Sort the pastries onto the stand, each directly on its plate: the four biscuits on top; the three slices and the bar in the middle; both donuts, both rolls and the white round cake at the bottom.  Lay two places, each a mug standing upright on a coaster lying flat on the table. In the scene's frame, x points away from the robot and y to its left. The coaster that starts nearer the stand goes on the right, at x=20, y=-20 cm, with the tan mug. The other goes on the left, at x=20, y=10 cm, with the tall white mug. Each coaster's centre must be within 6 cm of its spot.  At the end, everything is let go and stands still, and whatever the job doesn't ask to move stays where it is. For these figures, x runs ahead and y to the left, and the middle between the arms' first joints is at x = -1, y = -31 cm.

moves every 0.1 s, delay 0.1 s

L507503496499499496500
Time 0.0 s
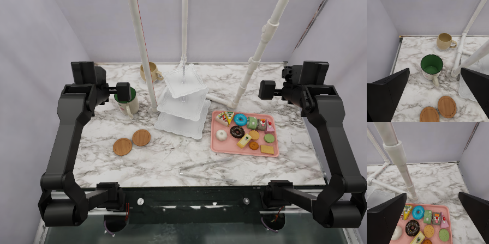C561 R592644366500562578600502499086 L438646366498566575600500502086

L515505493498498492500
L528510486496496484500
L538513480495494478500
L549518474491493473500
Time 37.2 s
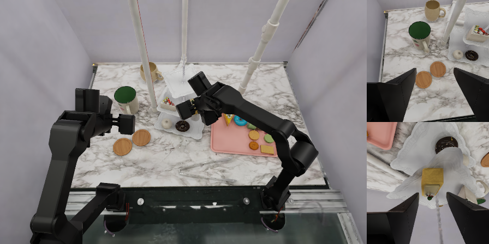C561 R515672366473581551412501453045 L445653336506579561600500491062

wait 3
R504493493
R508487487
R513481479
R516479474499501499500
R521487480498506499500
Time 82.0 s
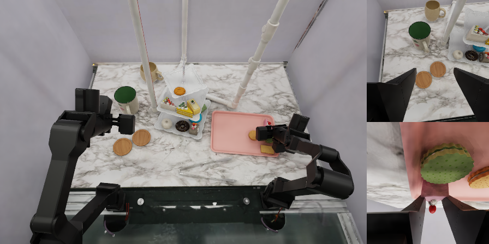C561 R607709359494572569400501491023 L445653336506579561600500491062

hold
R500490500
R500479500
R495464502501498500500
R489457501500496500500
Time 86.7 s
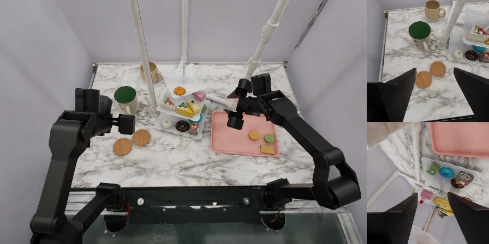C561 R552671360455570555487556418055 L445653336506579561600500491062

R549528468524473458500
R550528467520473456505
R552529466517474455505
R552527466512475455506
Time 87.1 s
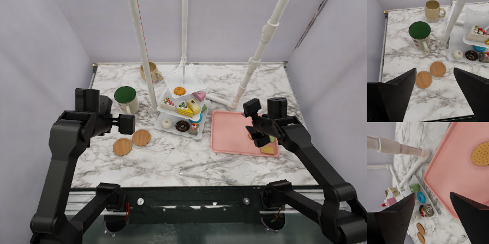C561 R573682346474574562553565445059 L445653336506579561600500491062

R551528466509476455500
R545525469504479459506
R541522473501483463500
R532517478499488471500
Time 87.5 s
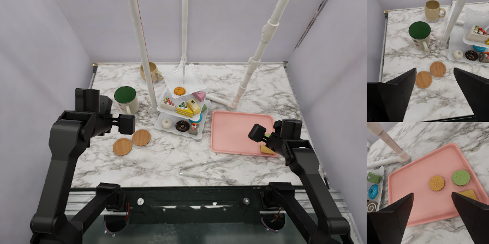C561 R592692334497577564593526473065 L445653336506579561600500491062

R526515482498490476500
R517509489498494484500
R512506492498496490500
R506502496499498495500
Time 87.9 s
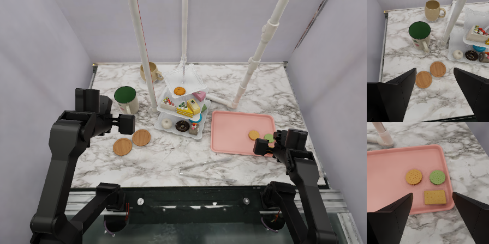C561 R600696328510577563598502482065 L445653336506579561600500491062

R502501498
hold
hold
hold
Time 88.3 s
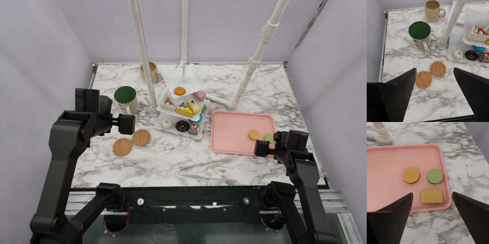C561 R601696328510578562599500484065 L445653336506579561600500491062

hold
R501508503
R502517505
R502525507500499500500
R502530507
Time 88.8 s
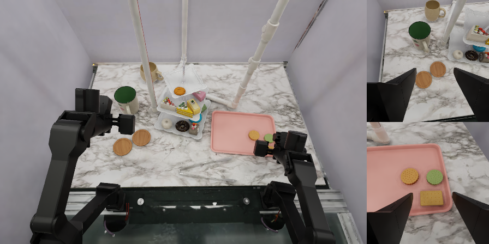C561 R601701330511577563599500484065 L445653336506579561600500491062

R501528505
R500525502
R499517500
R500511499
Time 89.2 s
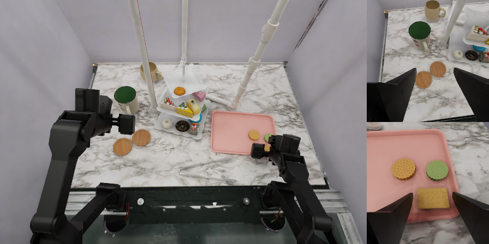C561 R601712331510577563599500485065 L445653336506579561600500491062

R501505500500500500495
R500503500500500500495
R500501499500500500492
R499501499500499500492
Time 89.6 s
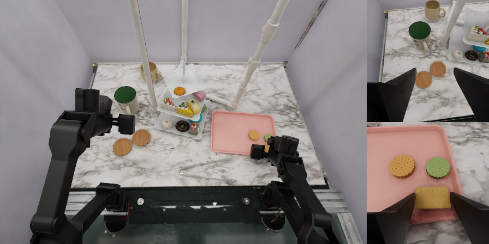C561 R602713331510577563599500485059 L445653336506579561600500491062

R500500500500499500492
R500501500500500500492
R500500500500500500495
R500500500500500500495
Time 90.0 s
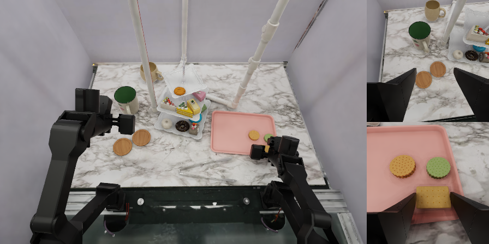C561 R601713331510577563599500485054 L445653336506579561600500491062

R500500500500500500506
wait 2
R500490500
R500479499
R495462502500498500500
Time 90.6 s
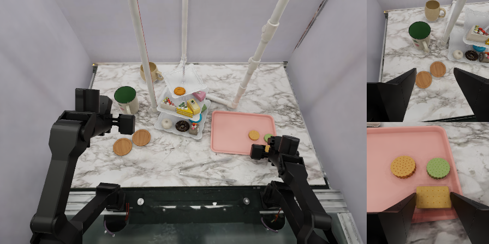C561 R601709330510577563599500485054 L445653336506579561600500491062

R489452503500495500500
R475449510501488500500
R463452514501483500500
R454455518500480500500
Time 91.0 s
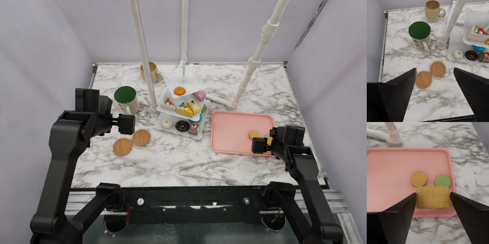C561 R593690334500577563600500500054 L445653336506579561600500491062

R451455519500481500500
R451455520500483500500
R451455519501484500500
R451456519500486500500
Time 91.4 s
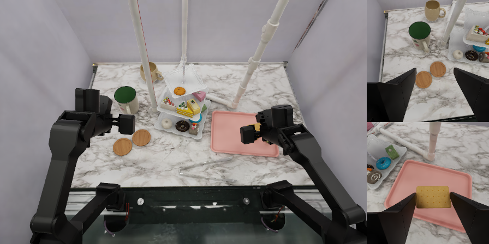C561 R573673342484577561597500525054 L445653336506579561600500491062

R450455519500487501500
R451454520501489501500
R451455519501491500500
R451456519500492500500
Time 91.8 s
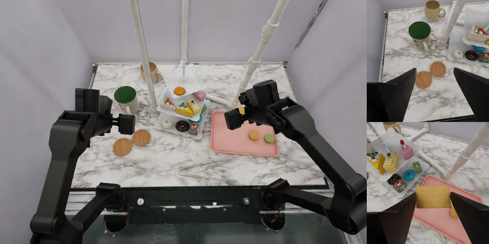C561 R553655350474577558592500540054 L445653336506579561600500491062

R451455519500493500500
R453456519500495501500
R454456518501495501500
R462464516501497501500
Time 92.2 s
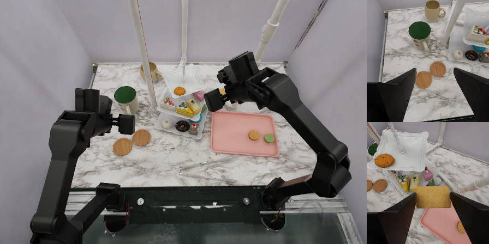C561 R534638358469577555588501548054 L445653336506579561600500491062

R467471513501497500500
R474487513
R480500514
R485516516
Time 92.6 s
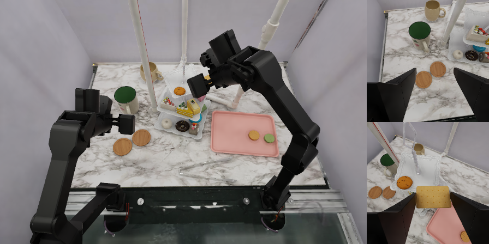C561 R523632363468577555586500550054 L445653336506579561600500491062

R489525516
R492525513
R493520510
R495513507
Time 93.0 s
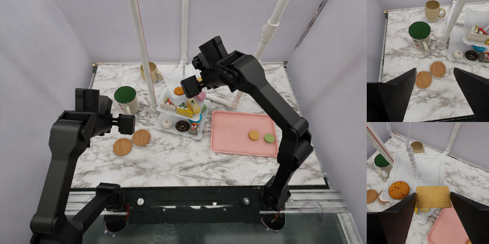C561 R519642369469577555587500549054 L445653336506579561600500491062

R496511506
R498506503500500501515
R499502501500500500515
R499500499500500500510
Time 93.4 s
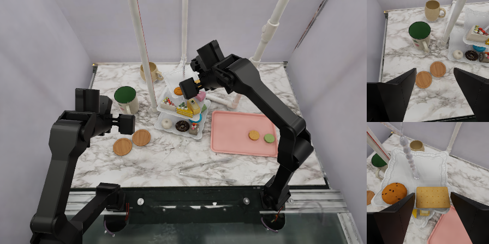C561 R518645370468577555587500550072 L445653336506579561600500491062

hold
hold
hold
hold
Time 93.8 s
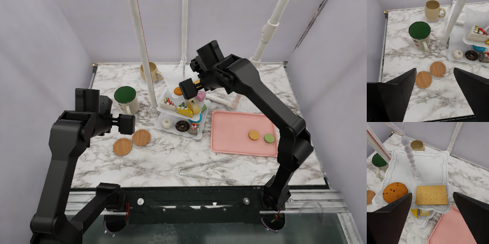C561 R518645370468577555587500550068 L445653336506579561600500491062

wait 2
R502491496
R505484493
R509474486500499500500
R512468483
R516475482499496496500
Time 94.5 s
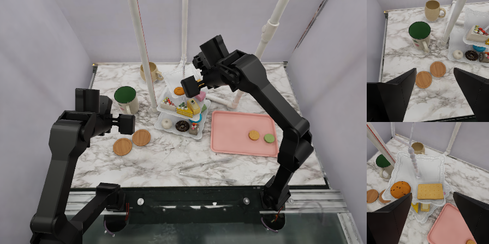C561 R521635366468577555587500550068 L445653336506579561600500491062

R520487486499494493500
R526508489498490489500
R532519491497488487500
R540533490495484483500
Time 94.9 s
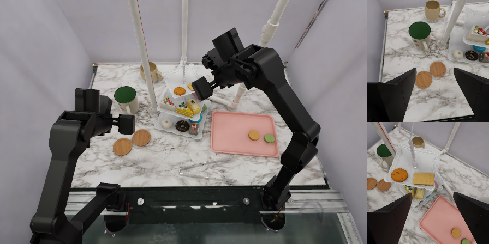C561 R532635361472582550579490560068 L445653336506579561600500491062

R546538489494481482500
R550541490493480483500
R550542489492480485500
R550542489491481488500
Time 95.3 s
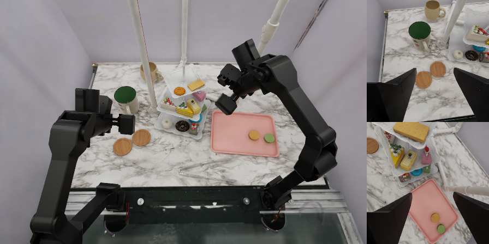C561 R554653356481593532554482582068 L445653336506579561600500491062

R550542489491482491500
R549541489491483494500
R550541489491485496500
R550540489492486499495
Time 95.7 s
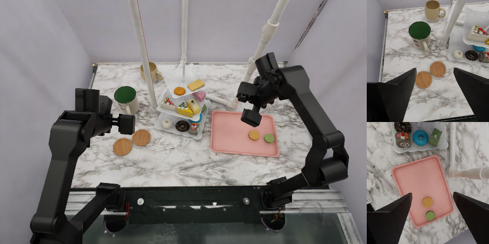C561 R572667352483597518535489593068 L445653336506579561600500491062

R551541489492487501495
R550541489494489504500
R550541490495490506500
R546538490497492508500
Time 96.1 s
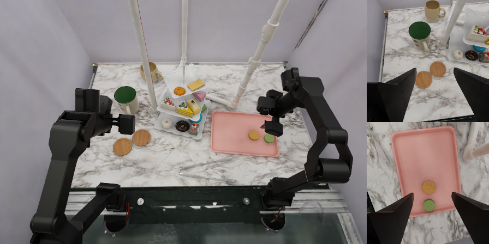C561 R593683348476597506520499598063 L445653336506579561600500491062

R542534491499493508500
R533527493500495507500
R528523494501496506500
R518516496501497505500
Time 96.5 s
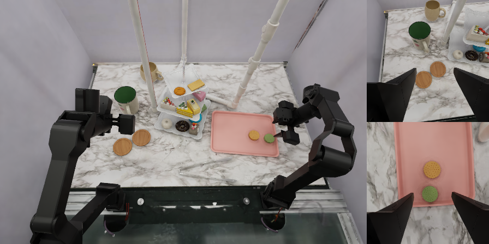C561 R607694345466594503513501599063 L445653336506579561600500491062

R512510497501499504500
R504505499
R501502500
hold
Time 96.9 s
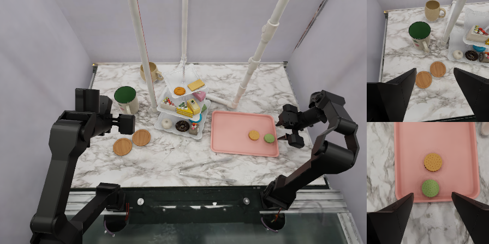C561 R610697344462593504512500599063 L445653336506579561600500491062

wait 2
R498509500
R497517501
R495525501
R496529502
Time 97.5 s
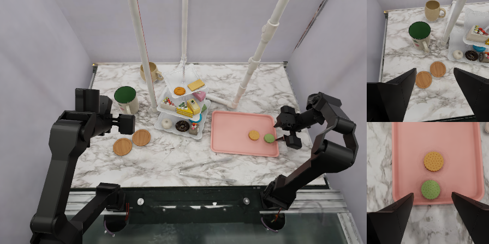C561 R609702344462593504511500599063 L445653336506579561600500491062

R497527501
R500523501
R500516500
R499511500
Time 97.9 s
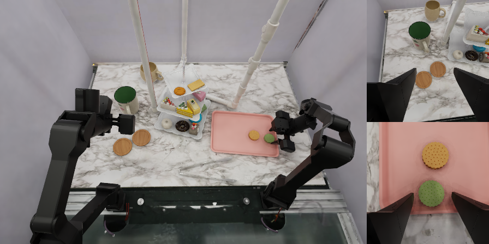C561 R608712345462593504511500599063 L445653336506579561600500491062

R500505501500499500495
R500502500500499500495
R500500500500500500492
R500499500500500500492
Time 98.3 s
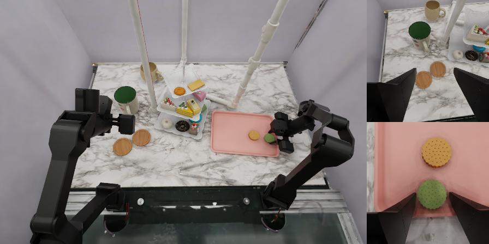C561 R608713345462593504511500599057 L445653336506579561600500491062

R500500500500500500492
R500500500501500500492
R500500500500500499492
R499500500500500500492
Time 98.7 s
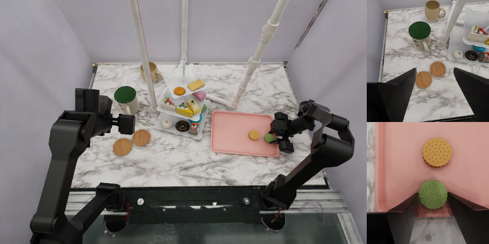C561 R608713344462593504511500599044 L445653336506579561600500491062

R500500500500500500492
R501500500500500500495
R500500500500500500495
R500500500500500500506
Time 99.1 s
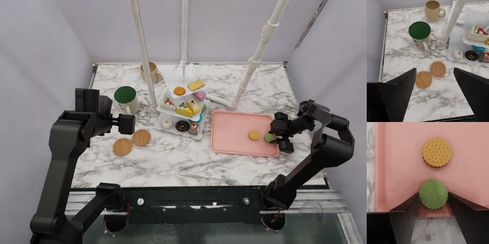C561 R608713345462593504511500599043 L445653336506579561600500491062

R500490500
R500480500
R495465501
R491456502500501499500
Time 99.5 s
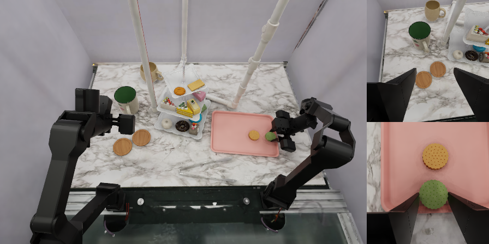C561 R608706345463593504510500599043 L445653336506579561600500491062

R479454507502502497500
R469459511503502497500
R458460515504503498500
R453459517505504498500
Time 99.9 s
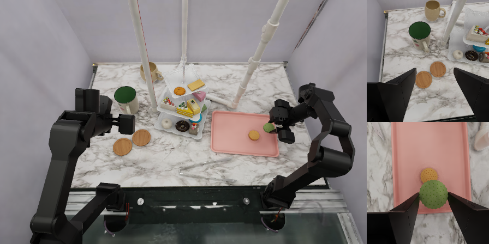C561 R596689349466594508512496599043 L445653336506579561600500491062

R451459519506506500500
R451458519506506502500
R450458518506507504500
R450458517506507505500
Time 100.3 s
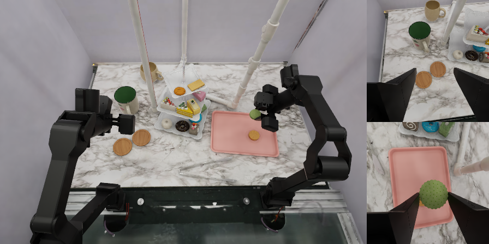C561 R576672357466592518521489597043 L445653336506579561600500491062

R451459517506508507500
R451458518505509508500
R451459518504510510500
R451459518504510512500
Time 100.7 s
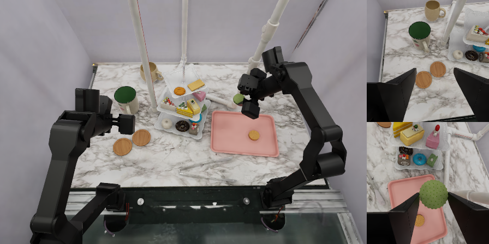C561 R556656364460587529534485593043 L445653336506579561600500491062

R451459518502510514500
R451458518502510514500
R453461517501510514500
R456464516500510515500
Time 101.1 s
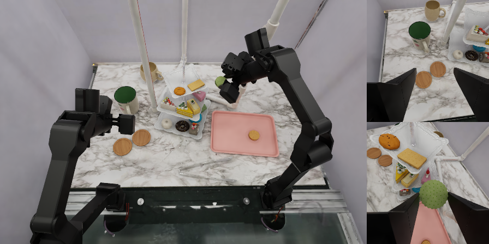C561 R534638372448576539551491586043 L445653336506579560600500491062

R464470514499508513500
R470477512499506511500
R476494511499504507500
R479506511500503506500
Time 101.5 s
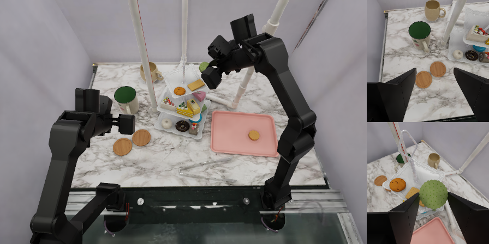C561 R522632377442569543559499581043 L445653336506579560600500491062

R483519512500502503500
R486527512
R489524509
R491521507
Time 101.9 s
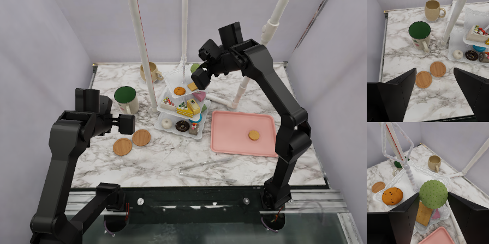C561 R517641380441568544559500580043 L445653336506579560600500491062

R493514505
R495511504
R498506503500500500514
R499503501500500500513
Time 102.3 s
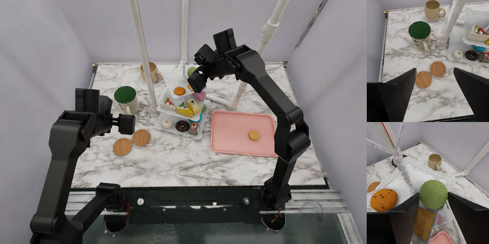C561 R515645382441568544559499580048 L445653336506579560600500491062

R500501500500500500509
hold
hold
hold
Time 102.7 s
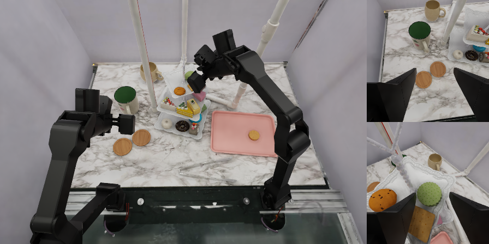C561 R515645382441568544559499580055 L445653336506579561600500491062

hold
R505492497 L511502500500505499500
R508482494 L522503500501510499500
R514470489 L540507499501518499500
R519464486500501500500 L554509499501524499500
R530472485499505499500 L563510498502526499500
